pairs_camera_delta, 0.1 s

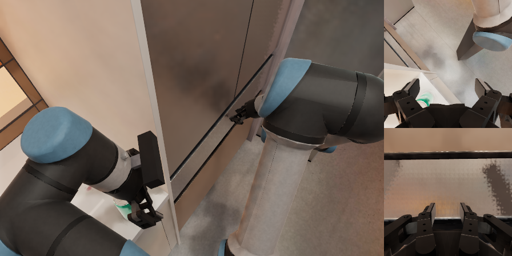R 179 -54 1148, -46 16 87, -59 68 -44, 39. L -78 142 593, 34 47 81, 21 80 -56, 84. Camera 1152, 0 -54 -84

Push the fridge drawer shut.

R: position x=+12 y=-4 z=-22 rotation rx=+0.1 ry=+0.0 rz=+0.0 grip=+40 | L: position x=+0 y=+0 z=+0 rotation rx=+0.0 ry=+0.1 rz=+0.0 grip=+1
